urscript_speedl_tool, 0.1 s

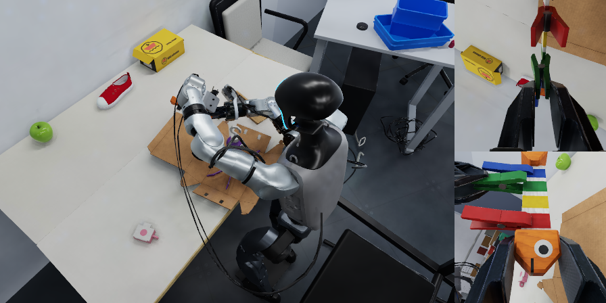R -67 785 731, -99 1 -16, -7 87 49, 34. L -127 714 726, -23 82 52, -37 42 -83, 12. Camera 958, 0 81 59, 100 0 0

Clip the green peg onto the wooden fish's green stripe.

speedl(in_tool([0.000, 0.000, 0.000, 0.00, 0.00, 0.00]), a=5) # right
rq_move(193) # right
speedl(in_tool([0.000, 0.000, 0.000, 0.00, 0.00, 0.00]), a=5) # left
rq_move(255) # left
